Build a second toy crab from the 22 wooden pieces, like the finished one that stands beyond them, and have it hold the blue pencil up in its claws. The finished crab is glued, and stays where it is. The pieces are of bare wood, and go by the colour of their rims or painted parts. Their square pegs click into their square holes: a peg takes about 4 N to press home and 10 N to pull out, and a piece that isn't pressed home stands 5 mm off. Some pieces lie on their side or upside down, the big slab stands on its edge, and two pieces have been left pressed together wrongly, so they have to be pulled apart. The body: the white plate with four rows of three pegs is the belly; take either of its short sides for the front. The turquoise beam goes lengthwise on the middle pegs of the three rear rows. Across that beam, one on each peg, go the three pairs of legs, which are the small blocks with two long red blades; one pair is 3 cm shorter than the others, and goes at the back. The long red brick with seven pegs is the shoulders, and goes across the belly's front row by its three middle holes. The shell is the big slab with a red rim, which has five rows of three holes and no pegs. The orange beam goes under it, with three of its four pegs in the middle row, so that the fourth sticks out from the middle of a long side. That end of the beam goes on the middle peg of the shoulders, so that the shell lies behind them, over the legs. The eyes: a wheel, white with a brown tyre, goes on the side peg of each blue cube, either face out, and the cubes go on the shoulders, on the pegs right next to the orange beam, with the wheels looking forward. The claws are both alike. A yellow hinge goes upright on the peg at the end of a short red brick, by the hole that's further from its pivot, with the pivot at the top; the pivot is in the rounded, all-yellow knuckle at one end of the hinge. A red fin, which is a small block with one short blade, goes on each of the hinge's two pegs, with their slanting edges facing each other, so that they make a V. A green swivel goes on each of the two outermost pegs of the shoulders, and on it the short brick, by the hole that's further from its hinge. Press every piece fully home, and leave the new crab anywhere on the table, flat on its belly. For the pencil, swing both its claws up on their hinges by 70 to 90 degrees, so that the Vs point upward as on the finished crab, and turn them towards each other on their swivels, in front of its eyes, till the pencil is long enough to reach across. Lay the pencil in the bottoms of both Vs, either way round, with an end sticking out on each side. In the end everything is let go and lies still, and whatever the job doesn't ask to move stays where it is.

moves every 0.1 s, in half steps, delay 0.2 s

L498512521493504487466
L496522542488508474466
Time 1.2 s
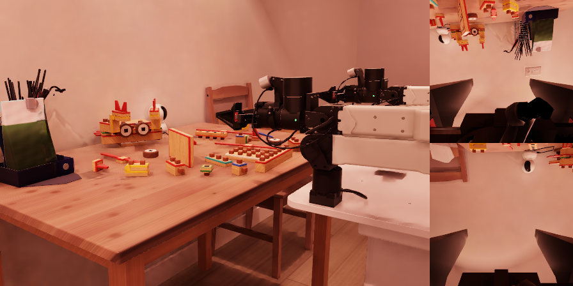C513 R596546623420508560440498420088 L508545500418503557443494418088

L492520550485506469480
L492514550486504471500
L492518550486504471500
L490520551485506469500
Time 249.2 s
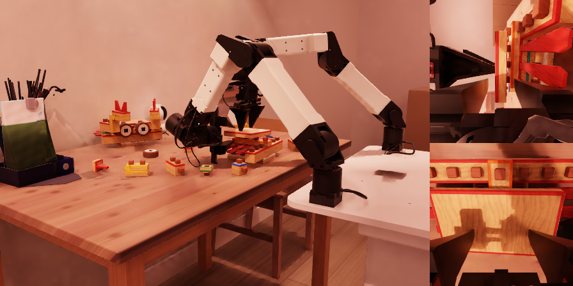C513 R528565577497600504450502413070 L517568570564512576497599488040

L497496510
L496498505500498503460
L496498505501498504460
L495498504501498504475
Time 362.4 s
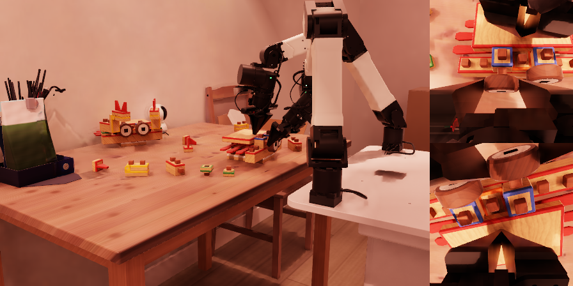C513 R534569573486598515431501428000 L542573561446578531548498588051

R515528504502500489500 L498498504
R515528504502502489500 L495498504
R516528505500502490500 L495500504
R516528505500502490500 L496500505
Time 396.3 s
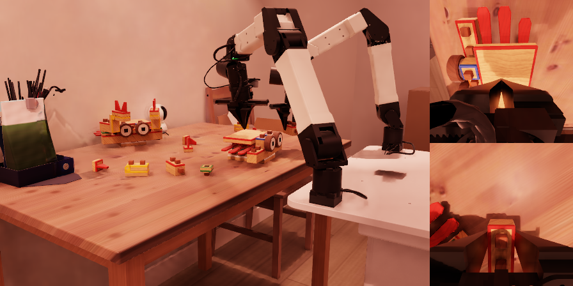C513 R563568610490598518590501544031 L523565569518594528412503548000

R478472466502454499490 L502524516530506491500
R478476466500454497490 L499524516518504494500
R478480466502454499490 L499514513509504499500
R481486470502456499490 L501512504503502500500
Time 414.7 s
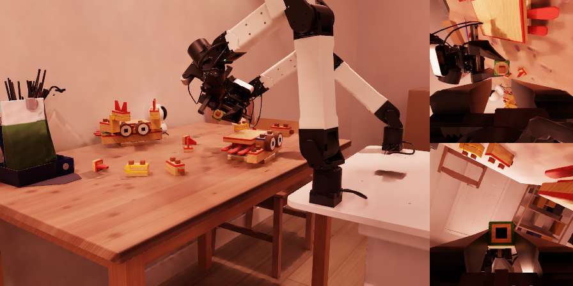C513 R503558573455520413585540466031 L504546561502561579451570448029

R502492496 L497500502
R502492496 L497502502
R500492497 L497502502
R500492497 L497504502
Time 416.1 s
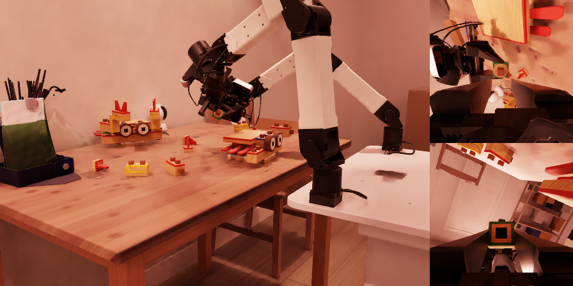C513 R503557573457518412585540466031 L504547563502561579452570447029

L500510517
L501510514
L499510513501500502500
L499508513
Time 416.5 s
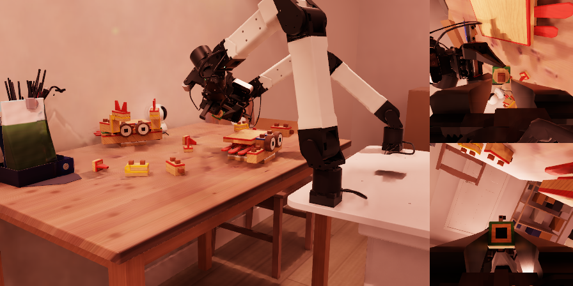C513 R503557573457518412585540466031 L505550567502561579452570447029

L499506508
L500506507
L499506508
L500504507
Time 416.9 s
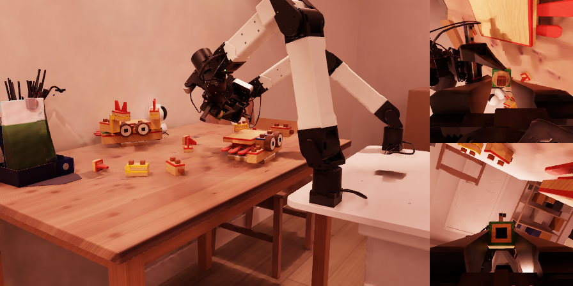C513 R503557573457518412585540466031 L505552569502561579451570448029

L500502503
L498500501500498500471
L498502501500500500471
L500502500500500500485
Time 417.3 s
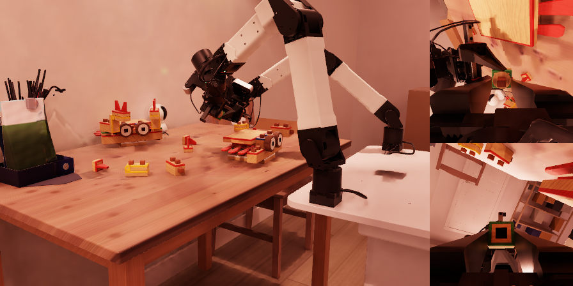C513 R503557573457518412585540466031 L505552570502561579451570448016

L500500500500500500489
L500500500500500500489
L500500500500500500489
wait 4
R500500500500500500518
R500500500500500500518
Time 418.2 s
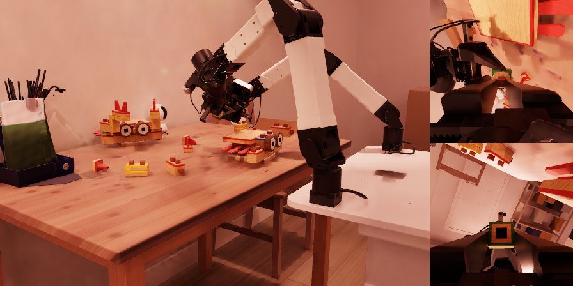C513 R503557573457518412585540466031 L505553570501561579451570447012

R500500500500500500512
hold
hold
hold
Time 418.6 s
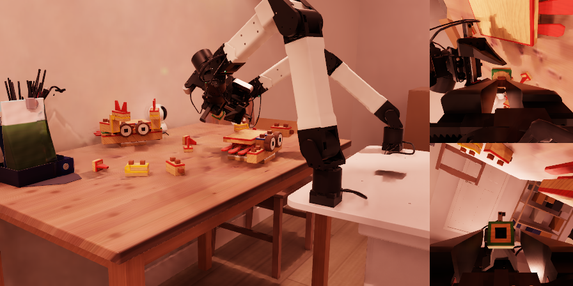C513 R503557573457518412585540466047 L505553570501561579451570447012

hold
R513496528
R524492554
R535494556503506493460
R540500542505510486460
R545510514511512477468 L516506488486498495490
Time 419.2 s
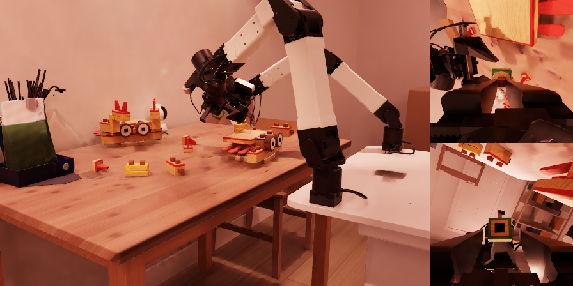C513 R507556581456519413586538465033 L505553570501561579451570447013

R546520506516518471488 L531512475471496491490
R548522505519522469500 L543514467462494488490
R547522503518522467500 L543514464460492489490
R547524503518520467500 L542518462457494492490
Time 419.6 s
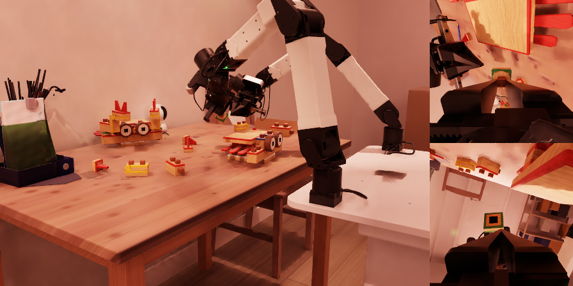C513 R517558582452534419587526459000 L509554567503571570455564437013

R548524502520520466500 L541518461455494493490
R551524502520520466500 L541518458455494496490
R550522501520520466500 L543520457456496497490
R550526501521520468500 L541518458456498500490
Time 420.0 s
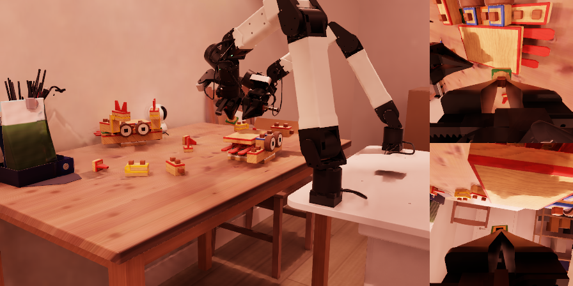C513 R527561583452553430586513450000 L517556562504587549459547422013

R550526504523520466500 L538518457454498501490
R540536503518516474500 L540518456455498503490
R532548504514512482500 L540516456455500506490
R517540503509506491500 L535518460456502507490
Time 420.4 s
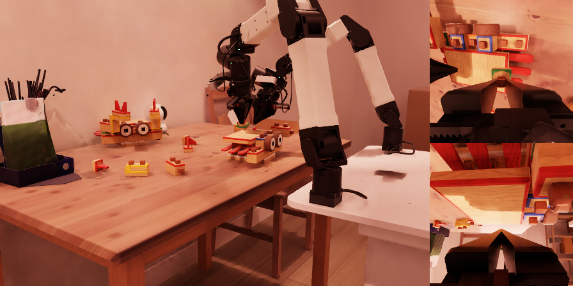C513 R536564582456568442582504443000 L524558556504596528458527413013

R502520503 L529522462455502510490
R498510504503502500500 L517532468470500507490
R502512503 L508534477486498505490
R502510503 L502532486
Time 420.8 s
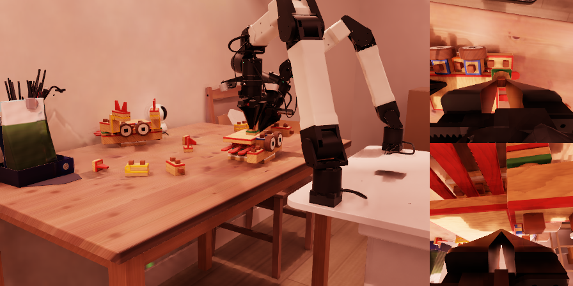C513 R539570583459573446580501440000 L531562551499600503454503411013

R502508503502500499500 L498526494
R502510503 L499518496
R504510502 L498510494
R505514504504502495500 L498502494
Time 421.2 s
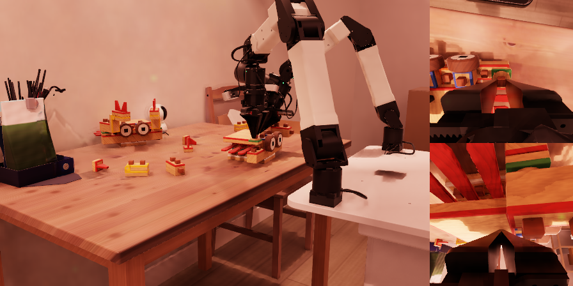C513 R539571583459574447580501439000 L532568549499600500455499411013

R509520506504502492500 L498500494
R509522506504502492500 L498498494
R512526506506502491500 L498498494
R513530508507502490500 L500498493
R515530507507502490500 L499498496
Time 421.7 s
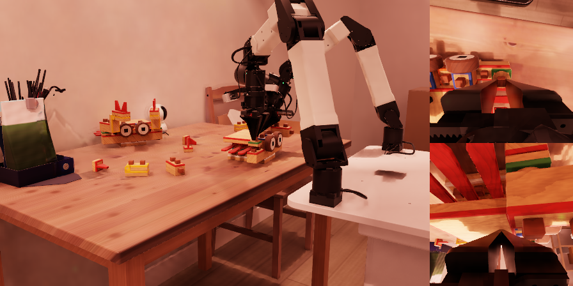C513 R539571583459573446580500439000 L532569549498600500455499411013

R513530508507502490500 L499498496
R513530508507502490500
R513530508507502490500
R513530508507502490500
